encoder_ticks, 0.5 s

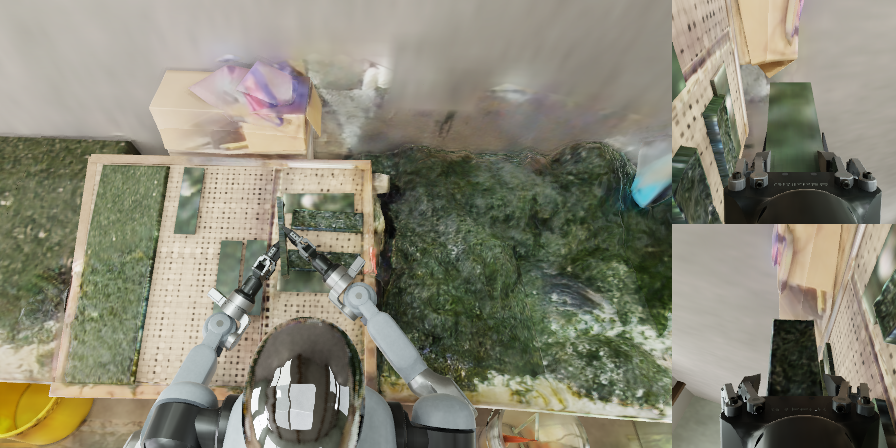R joints -50 74 -11 91 98 -12 -10, 559 123 253, 62 76 18, 30 -2 -95, 71. L joints 81 -62 -21 -101 -105 13 25, 524 134 239, 82 -50 27, -30 3 95, 52. Camera -104 -26 1269, 57 0 -82, 4 -100 2
1481,2888,1928,3078,3166,1915,1929,71,2974,1344,1804,901,852,2200,2338,52

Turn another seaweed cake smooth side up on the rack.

1504,2781,1924,3086,3126,1866,1856,72,2966,1440,1741,899,868,2213,2264,36
